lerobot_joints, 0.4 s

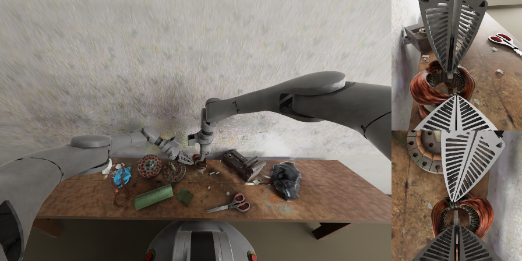R joints 50 -18 -115 -90 51 -53 38, 540 -5 94, 13 8 -99, 99 8 14, 4. L joints -18 34 100 -41 -53 -23 -73, 537 58 65, -12 -78 -61, -99 15 0, 0. Base. Camera 41 26 638, 84 1 -54, 1 -100 0
{"right_j1.pos": 50.4, "right_j2.pos": -18.0, "right_j3.pos": -114.6, "right_j4.pos": -89.8, "right_j5.pos": 50.6, "right_j6.pos": -53.1, "right_j7.pos": 38.0, "right_grip.pos": 3, "left_j1.pos": -18.1, "left_j2.pos": 34.3, "left_j3.pos": 99.6, "left_j4.pos": -41.4, "left_j5.pos": -53.0, "left_j6.pos": -22.7, "left_j7.pos": -72.9, "left_grip.pos": 0, "forward.pos": 0.0, "left.pos": 0.0, "turn_left.pos": 0.0}

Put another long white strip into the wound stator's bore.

{"right_j1.pos": 48.7, "right_j2.pos": -16.3, "right_j3.pos": -114.6, "right_j4.pos": -86.8, "right_j5.pos": 49.8, "right_j6.pos": -52.0, "right_j7.pos": 38.2, "right_grip.pos": 1, "left_j1.pos": -18.1, "left_j2.pos": 34.3, "left_j3.pos": 99.6, "left_j4.pos": -41.4, "left_j5.pos": -53.0, "left_j6.pos": -22.7, "left_j7.pos": -72.9, "left_grip.pos": 0, "forward.pos": 0.0, "left.pos": 0.0, "turn_left.pos": 0.0}
